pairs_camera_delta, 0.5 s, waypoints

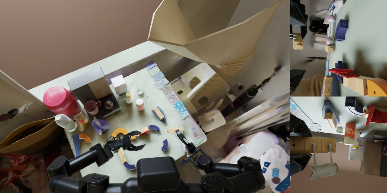R 232 256 1271, -54 -71 46, -17 -44 -88, 33. L -13 306 1278, 86 -8 51, -33 -84 43, 86. Camera 1450, -1 -42 -91

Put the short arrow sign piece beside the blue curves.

R: position x=+0 y=+0 z=+0 rotation rx=-0.1 ry=+0.0 rz=+0.0 grip=-33 | L: position x=+140 y=-60 z=-84 rotation rx=+14.2 ry=-5.5 rz=+27.1 grip=+1
